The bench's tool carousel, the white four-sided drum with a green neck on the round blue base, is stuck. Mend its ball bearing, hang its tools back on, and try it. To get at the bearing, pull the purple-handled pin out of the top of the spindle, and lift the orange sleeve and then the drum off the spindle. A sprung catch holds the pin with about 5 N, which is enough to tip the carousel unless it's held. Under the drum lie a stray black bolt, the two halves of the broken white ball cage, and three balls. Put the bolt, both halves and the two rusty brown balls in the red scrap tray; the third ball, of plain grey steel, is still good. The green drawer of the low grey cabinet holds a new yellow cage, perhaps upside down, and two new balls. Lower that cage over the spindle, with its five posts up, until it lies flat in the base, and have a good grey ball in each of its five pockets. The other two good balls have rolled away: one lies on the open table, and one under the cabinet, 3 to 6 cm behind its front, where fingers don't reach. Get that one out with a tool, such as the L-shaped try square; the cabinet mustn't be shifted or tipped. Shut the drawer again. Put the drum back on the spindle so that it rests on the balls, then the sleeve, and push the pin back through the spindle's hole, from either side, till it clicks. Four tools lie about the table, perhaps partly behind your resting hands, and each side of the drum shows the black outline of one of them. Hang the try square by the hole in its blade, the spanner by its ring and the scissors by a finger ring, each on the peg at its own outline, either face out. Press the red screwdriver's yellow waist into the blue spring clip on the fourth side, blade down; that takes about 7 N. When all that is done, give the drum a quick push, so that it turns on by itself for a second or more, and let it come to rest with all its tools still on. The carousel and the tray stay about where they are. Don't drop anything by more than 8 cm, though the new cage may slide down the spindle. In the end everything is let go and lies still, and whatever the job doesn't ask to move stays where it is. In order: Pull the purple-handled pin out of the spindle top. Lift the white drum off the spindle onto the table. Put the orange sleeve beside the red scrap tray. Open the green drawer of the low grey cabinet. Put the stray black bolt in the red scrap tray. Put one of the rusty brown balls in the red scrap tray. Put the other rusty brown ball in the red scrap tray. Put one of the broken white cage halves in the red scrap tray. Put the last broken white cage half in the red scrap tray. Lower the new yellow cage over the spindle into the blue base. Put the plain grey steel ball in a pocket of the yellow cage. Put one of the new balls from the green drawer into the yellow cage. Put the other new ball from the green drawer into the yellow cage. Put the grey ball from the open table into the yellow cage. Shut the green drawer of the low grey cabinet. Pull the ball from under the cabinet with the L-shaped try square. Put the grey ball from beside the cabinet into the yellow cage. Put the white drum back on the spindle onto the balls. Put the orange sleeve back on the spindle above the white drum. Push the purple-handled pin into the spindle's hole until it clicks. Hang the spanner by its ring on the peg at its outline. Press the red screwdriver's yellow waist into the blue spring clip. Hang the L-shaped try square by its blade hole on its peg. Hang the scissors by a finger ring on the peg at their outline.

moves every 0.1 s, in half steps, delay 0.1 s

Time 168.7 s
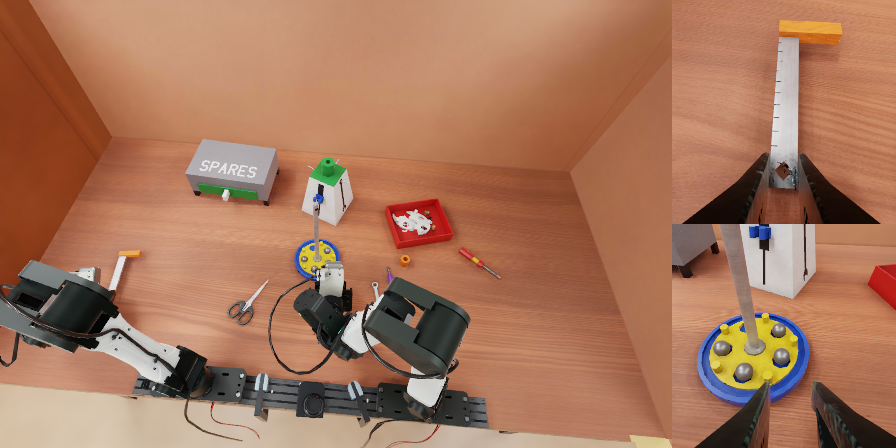C557 R497719356500542591600498500027 L356727346496569572600499507017

L601478534
L621490558502496500490
L617490577501494496490
L600490603494498493490
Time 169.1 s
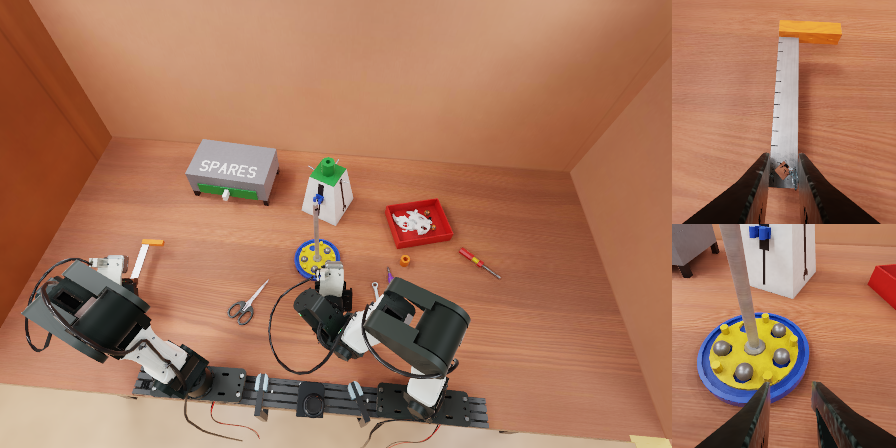C557 R497719356500542591600498500027 L373723354497568573600505500017

L580490618488500492490
L563486624489500498490
L548482631495502503490
L544484621500500502490
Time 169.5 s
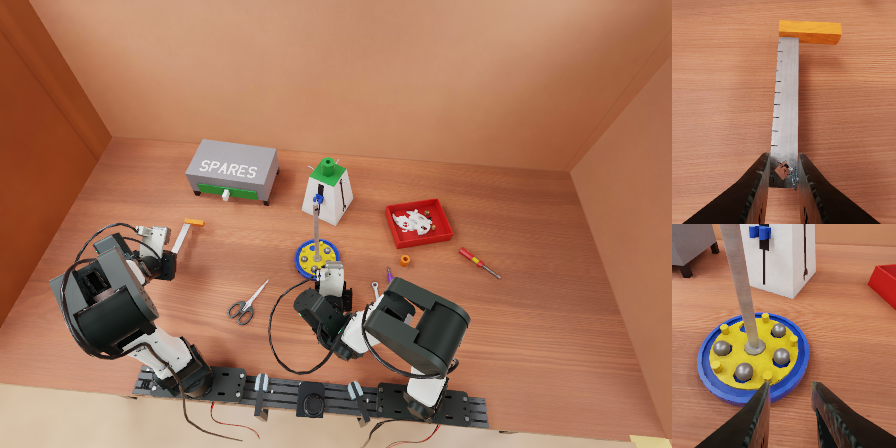C557 R497719356500542591600498500027 L392724374508572569599501488017

L543488616506500501490
L533490589508496500490
L525492568506494499490
L512496548504492499490
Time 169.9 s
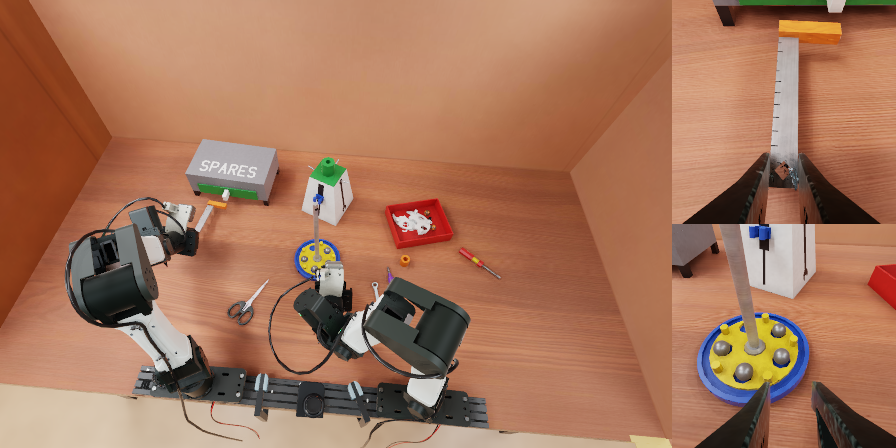C557 R497719356500542591600498500027 L402725390512572568598500482017

L507496543506492499490
L500508529506494501490
L496520517504494501490
L492514512502494502490
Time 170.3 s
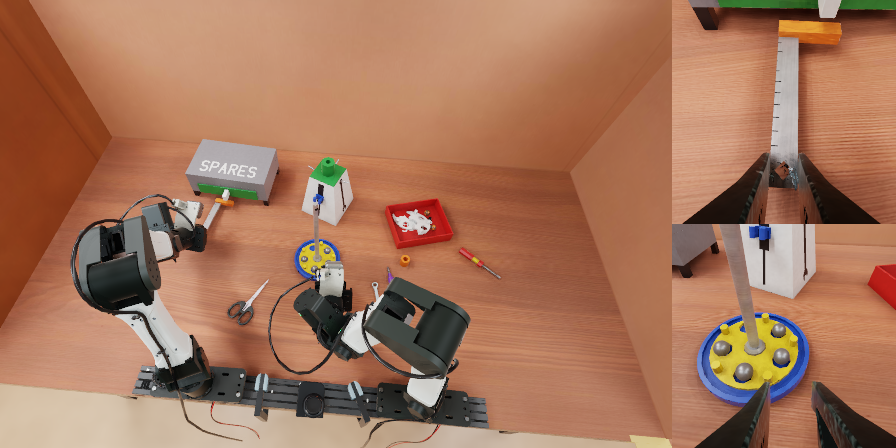C557 R497719356500542591600498500027 L405728394513572568598499482017

L495506505502494502490
L495494507504494501490
L495492505502494502490
L497496503
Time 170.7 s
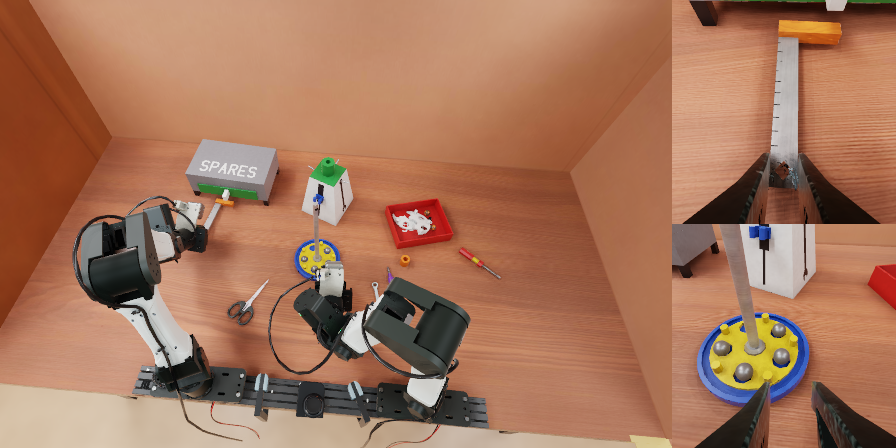C557 R497719356500542591600498500027 L405730395513572568598499482017

L495494503
L495494503
L497494503
L498494502
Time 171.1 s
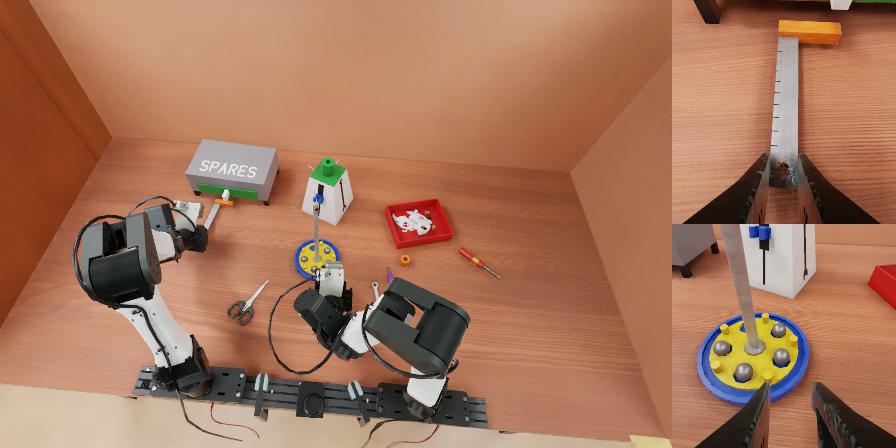C557 R497719356500542591600498500027 L405731395511572568599499484017

L498494502
L500494502
L500494502
L500496502
L500494502
L500496500
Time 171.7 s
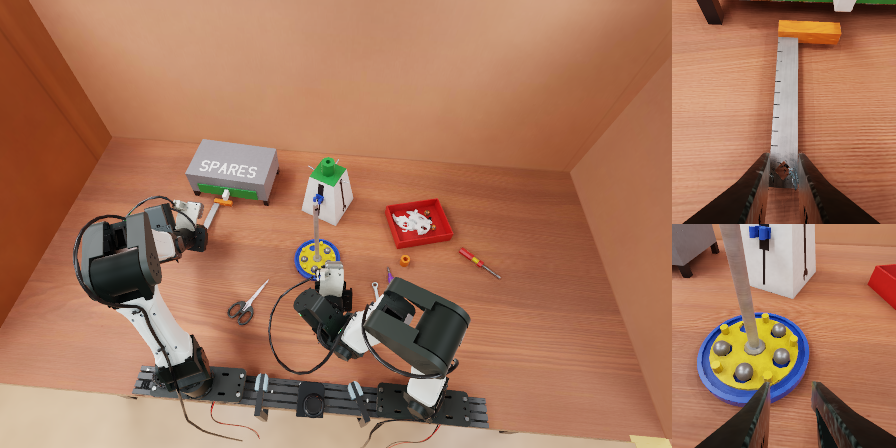C557 R497719356500542591600498500027 L405730395511572568599500485017

hold
hold
hold
L500496500
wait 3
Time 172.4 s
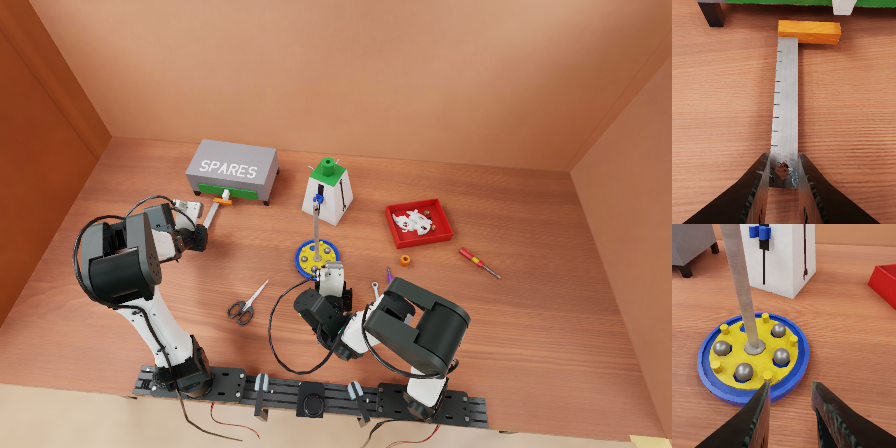C557 R497719356500542591600498500027 L405730395511572569599500485017

hold
L502504510
L502508518498500500490
L502510530
L500512539496496499490
L501514553494496499490
L503516561494496499490
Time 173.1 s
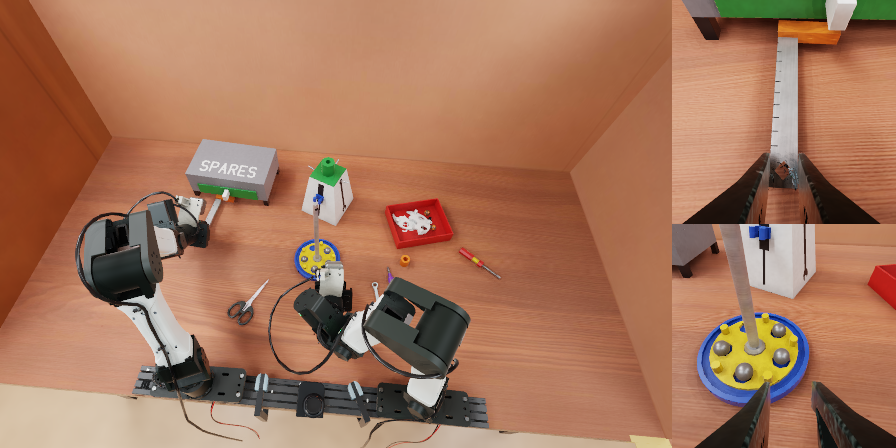C557 R497719356500542591600498500027 L406729399511572569599500484017

L503514571
L503516573
L503516571496496499490
L502518567496496499490
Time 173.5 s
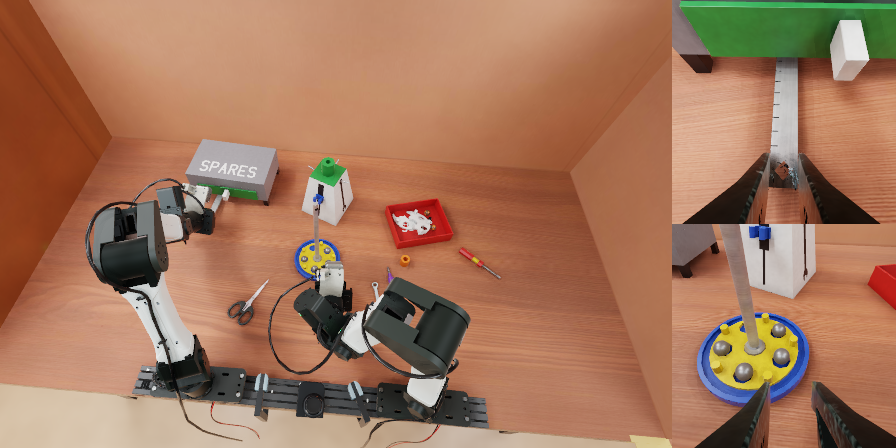C557 R497719356500542591600498500027 L408729409511572568599500484017

L502516557496494499490
L500518547496494499490
L511518522496496499490
L523516501
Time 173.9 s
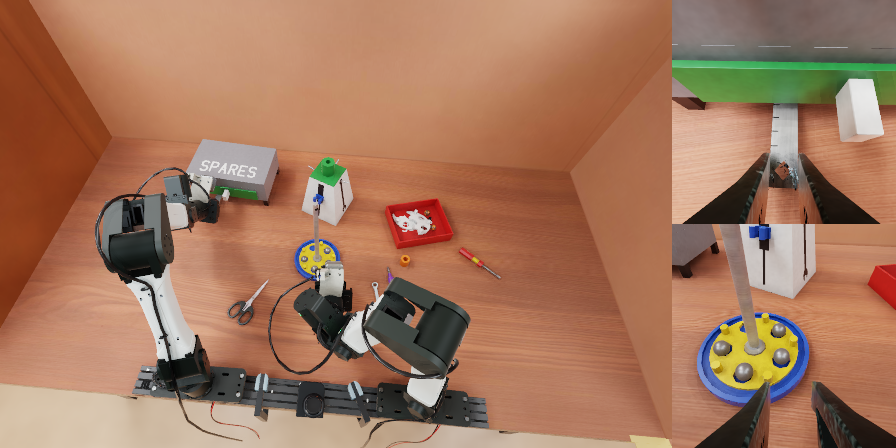C557 R497719356500542591600498500027 L409729417511572569599500484017

L531518493496496499490
L534518489496496499490
L529512490496496501490
L523506491
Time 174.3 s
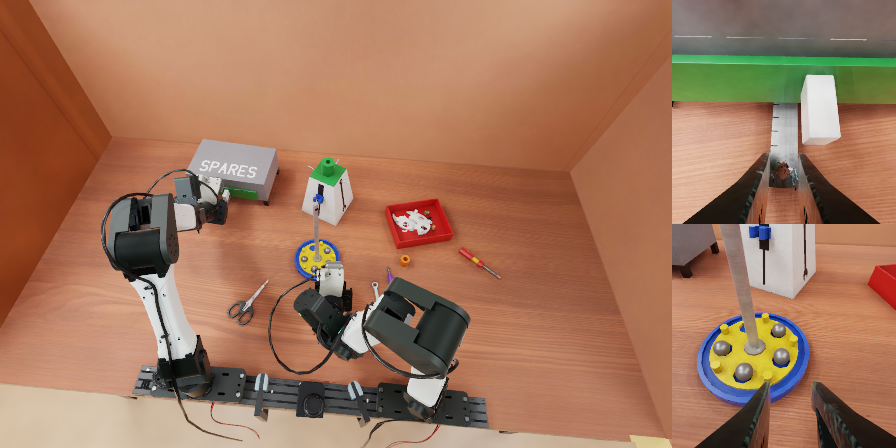C557 R497719356500542591600498500027 L415731417511573567599499484017

L514502487
L506502480
L496500470
L491500465
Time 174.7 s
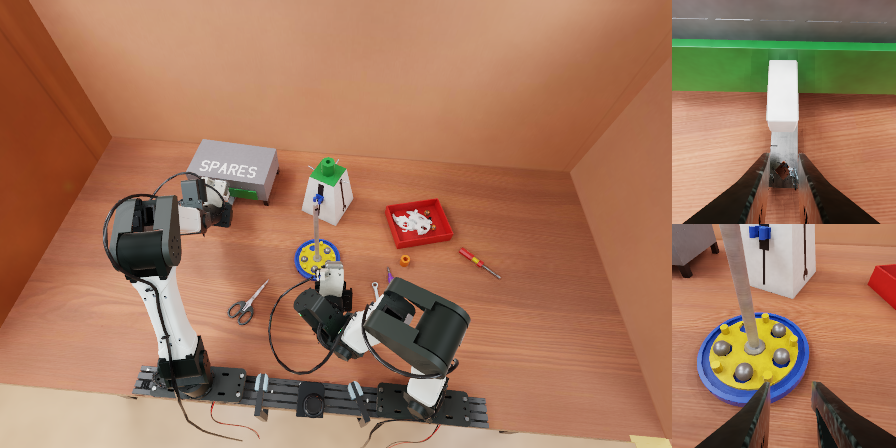C557 R497719356500542591600498500027 L418731414511573567599500484017

L490500463
L491502467
L492502471
L488500472
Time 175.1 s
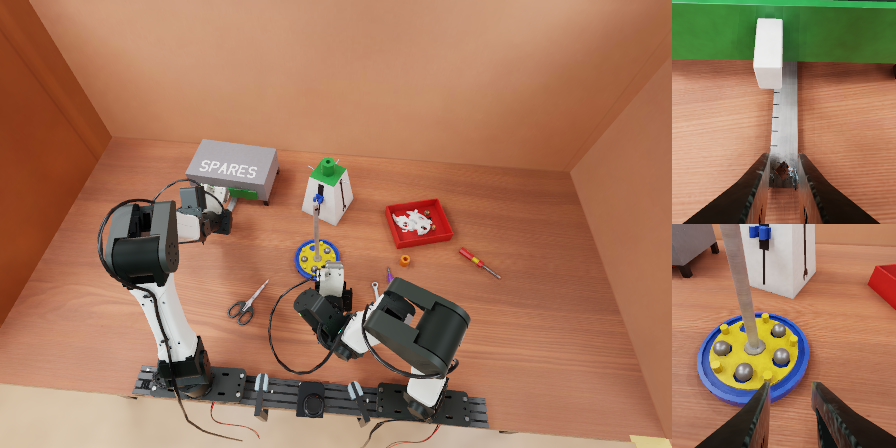C557 R497719356500542591600498500027 L419731408511573567599500484017

L486500472
L486502470
L484502473
L486502472
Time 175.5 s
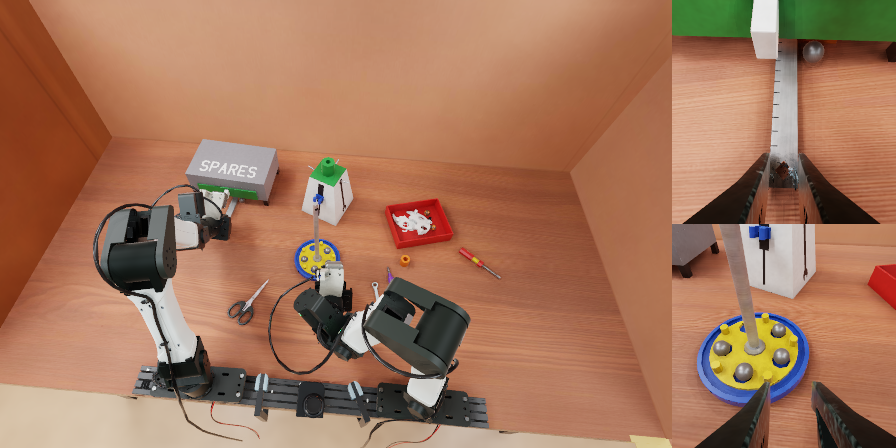C557 R497719356500542591600498500027 L419731403511573567599500485017

L486500472
L486502470
L486502470
L488502472
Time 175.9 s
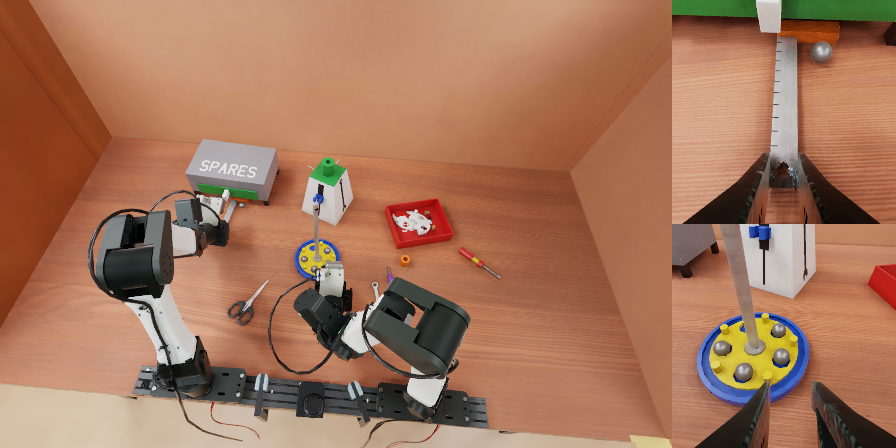C557 R497719356500542591600498500027 L417731398510573567599500486017

L490502471
L490502471
L490502471
L490502471
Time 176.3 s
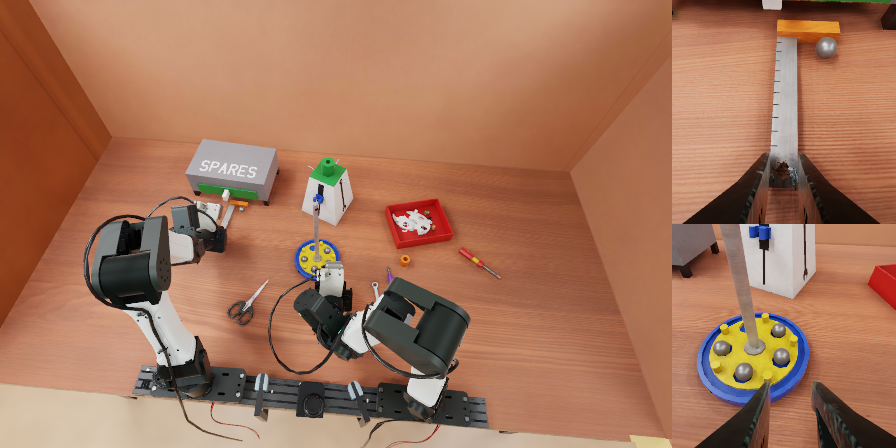C557 R497719356500542591600498500027 L417731394510573567599500486017

L490502473
L490502473
L491502475
L491502477
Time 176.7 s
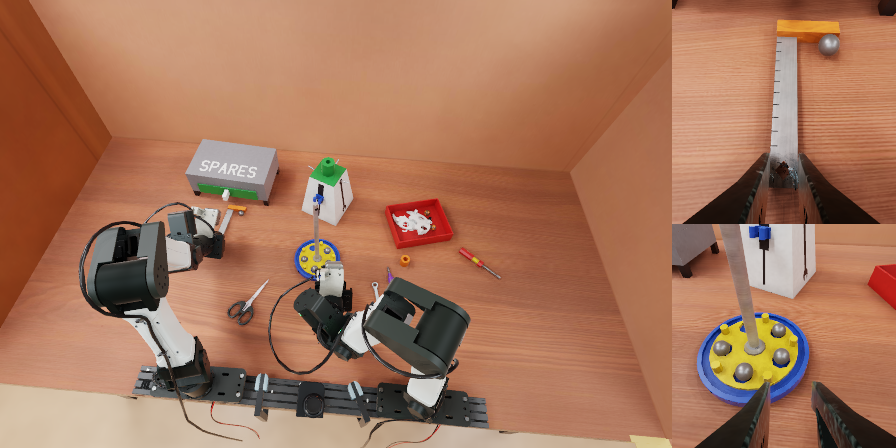C557 R497719356500542591600498500027 L416731389510573567599500486017

L491500477
L491500477
L490500480
L490500484
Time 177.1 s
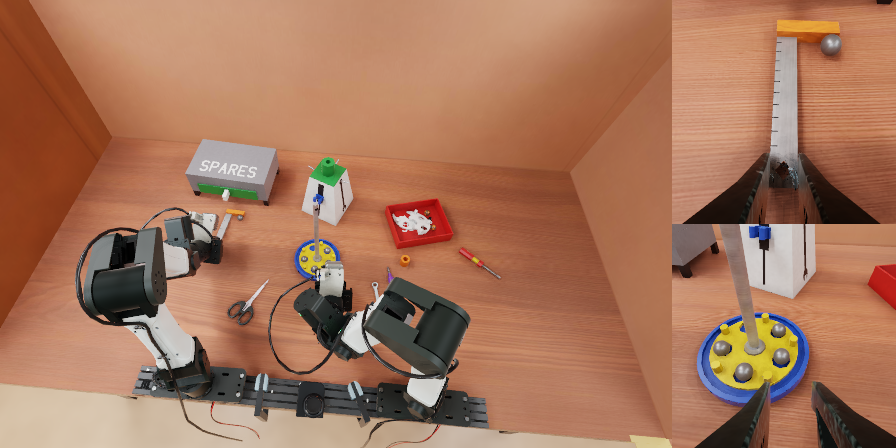C557 R497719356500542591600498500027 L416731385509574567599500486017

L494500489
L495502495
L496502499
L496502499
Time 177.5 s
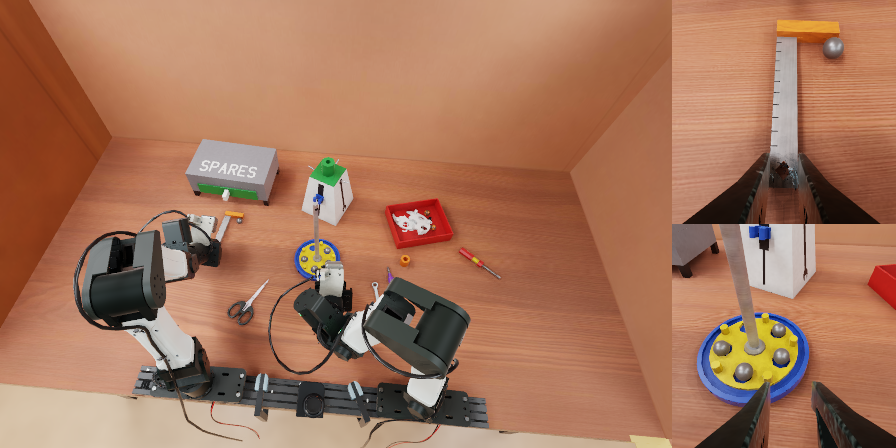C557 R497719356500542591600498500027 L415731384509574567599500486017

L496502499
L496502499
L496502499
hold
